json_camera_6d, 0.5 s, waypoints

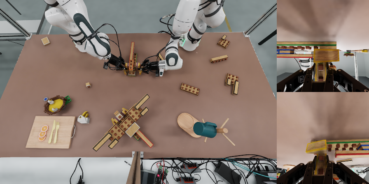R -107 -220 992, 72 29 63, 8 -94 34, 31. L 6 -219 991, -96 1 28, -8 94 -32, 32. Camera 939, -2 -34 -94
{"right": {"position": [-0.107, -0.220, 0.992], "rotation": [-0.689, 0.194, 0.698, 0.080, -0.938, 0.339], "gripper": 0.031}, "left": {"position": [0.006, -0.219, 0.991], "rotation": [0.267, 0.334, 0.904, -0.079, 0.943, -0.324], "gripper": 0.032}}

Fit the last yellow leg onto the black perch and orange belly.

{"right": {"position": [-0.107, -0.220, 0.992], "rotation": [-0.689, 0.195, 0.698, 0.079, -0.937, 0.339], "gripper": 0.000}, "left": {"position": [-0.002, -0.214, 0.990], "rotation": [0.266, 0.332, 0.905, -0.068, 0.943, -0.326], "gripper": 0.000}}
